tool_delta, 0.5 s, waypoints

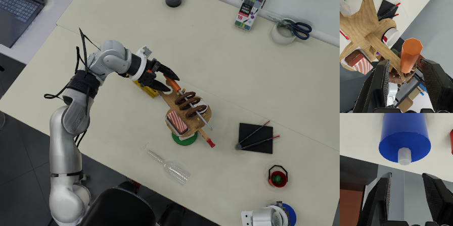R 321 829 -28, 58 82 3, -5 0 100, 35. L 5 660 309, 81 56 -16, 57 -70 43, 34. Camera 940, 0 95 32, 100 0 0

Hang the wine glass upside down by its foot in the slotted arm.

R500500500500500499501 L492500456496498490501
